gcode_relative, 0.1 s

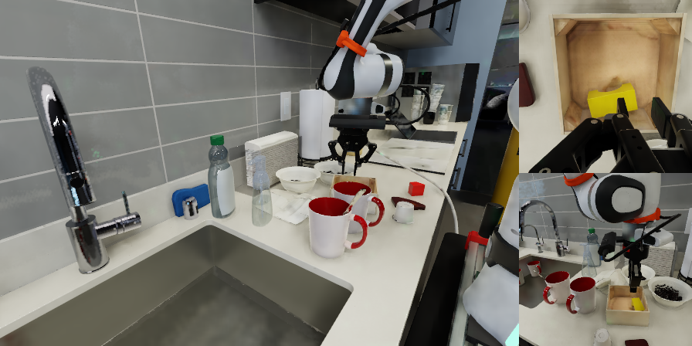R 386 -250 258, 1 3 -100, 94 34 2, 31. Camera 94 462 519, 64 -69 -33, -74 -67 -4

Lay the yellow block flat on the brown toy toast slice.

G91 G1 X-1.5 Y-0.2 Z-2.5 A0.0 B0.0 C0.2 S29.6
